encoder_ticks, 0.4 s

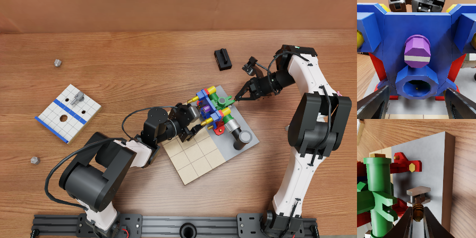R joints -7 132 106 -79 -45 -35, 408 -178 92, -9 72 -69, 34 -63 -70, 14. L joints -28 107 34 54 30 10, 333 -37 101, 46 -84 -28, -88 -48 -1, 60. Camera 25 33 888, 36 0 -93, 0 -100 0
1963,3547,3253,1153,1534,1645,14,1727,3261,2429,2665,2394,2166,60

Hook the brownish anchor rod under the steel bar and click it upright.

1963,3552,3279,1123,1536,1638,0,1711,3294,2461,2672,2377,2156,60
